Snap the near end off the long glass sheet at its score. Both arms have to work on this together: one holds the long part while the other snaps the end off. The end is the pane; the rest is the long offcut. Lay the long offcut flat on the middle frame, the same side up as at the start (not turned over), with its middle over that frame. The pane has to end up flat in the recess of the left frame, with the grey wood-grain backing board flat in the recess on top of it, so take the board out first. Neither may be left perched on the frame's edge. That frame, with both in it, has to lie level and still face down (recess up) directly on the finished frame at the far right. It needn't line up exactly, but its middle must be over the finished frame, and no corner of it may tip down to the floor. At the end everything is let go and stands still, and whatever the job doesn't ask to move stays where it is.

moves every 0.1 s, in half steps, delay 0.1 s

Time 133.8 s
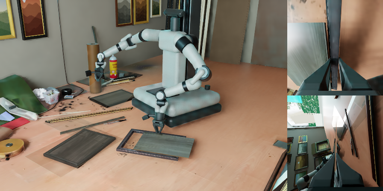C520 R413656760499534406501594534003e477589816 L523709649495599485531516594020e586610650

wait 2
L500508500
L502514502
L501522504
L501524506
L495520507
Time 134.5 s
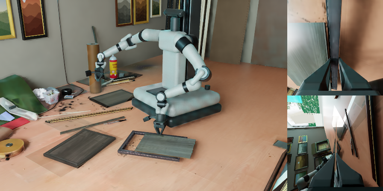C520 R413656760499534406501594534003e477589816 L525713649497599484531516594020e586611650

L495514505
L493512503
L495512503
L493512505
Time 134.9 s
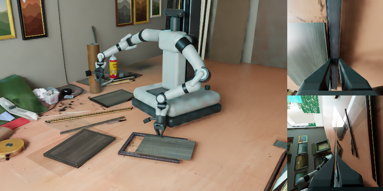C520 R413656760499534406501594534003e477589816 L524715649496599484531516594020e586613651

L497512504e504514509
L497512506e504514509
L497512504
L497506507
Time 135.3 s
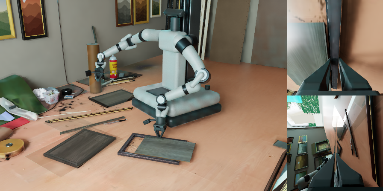C520 R413656760499534406501594534003e477589816 L524716649495599483531517593021e586615652

L497504506
L499502504
L499504504
L499504504
L499502504
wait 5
L500500500500500500514
L500498500500500500507
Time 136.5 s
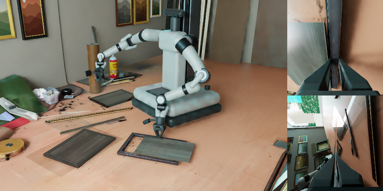C520 R413656760499534406501594534003e477589816 L524717649495599484531517594024e586615653

L500492500500500500505
L500486500
L500476498
L503468493
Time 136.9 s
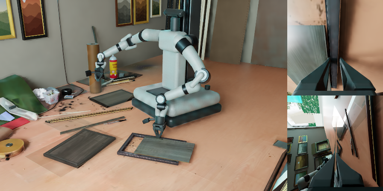C520 R413656760499534406501594534003e477589816 L523714650494599485531516594027e587612651

L512446482
L515428476
L519410465
L524404462
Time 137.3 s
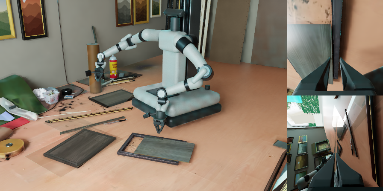C520 R413656760499534406501594534003e477589816 L525699647494599487531515594027e591604647

L522422468
L521442474
L515472485
L509490496
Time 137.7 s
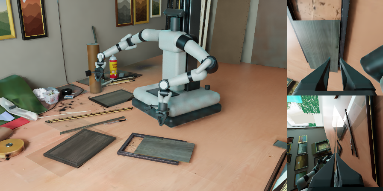C520 R413656760499534406501594534003e477589816 L527689643494599485531516594027e594595644

L507498497
L504500499
L504500501
L504500501
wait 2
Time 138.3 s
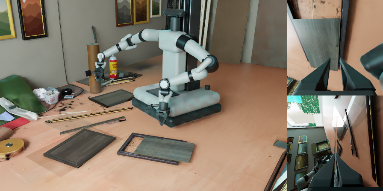C520 R413656760499534406501594534003e477589816 L528689642495599485531516594027e594594644

hold
L500502498e500502500
L499504496502496498500e500508502
L496510491506492499500e499516504
L493516484510486500500e499522504
L498524489515482499500e498528508
